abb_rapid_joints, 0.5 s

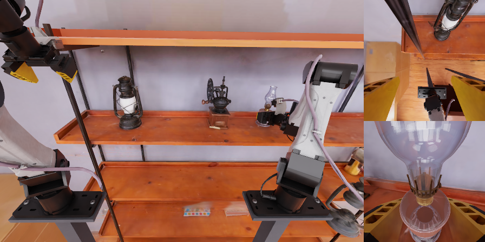R joints -32 127 48 66 -44 -9, 461 -466 59, 97 21 -15, 21 -98 -1, 66. L joints 22 64 90 -91 9 18, 196 362 299, 45 2 -89, 4 -100 0, 94. Camera -265 -11 412, 88 -2 -48, -1 -100 1
T_ROB_R: MoveAbsJ [-32.5,126.7,47.8,66.2,-44.2,-8.7], vmax, fine, tool0;
T_ROB_R: g_MoveTo 66.1;
T_ROB_L: MoveAbsJ [22.5,64.2,90.0,-90.8,9.5,18.4], vmax, fine, tool0;
T_ROB_L: g_MoveTo 94.0;

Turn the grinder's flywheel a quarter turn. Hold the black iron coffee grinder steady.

T_ROB_R: MoveAbsJ [-33.7,125.5,45.6,66.5,-45.5,-9.1], vmax, fine, tool0;
T_ROB_R: g_MoveTo 93.8;
T_ROB_L: MoveAbsJ [12.5,57.4,79.5,-82.5,10.8,13.9], vmax, fine, tool0;
